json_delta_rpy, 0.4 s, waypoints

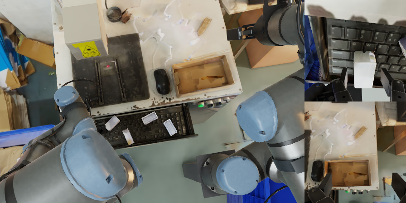R 382 -306 416, 47 -1 -88, 1 -100 2, 87. L 223 232 -32, -37 -5 -93, 12 -99 1, 53. Camera 78 8 1013, 25 -4 -97, -17 -99 0

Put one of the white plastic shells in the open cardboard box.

{"left": {"position": {"x": -0.2, "y": -0.1, "z": -11.4}, "rotation": {"roll": -0.3, "pitch": -0.8, "yaw": -0.2}}}
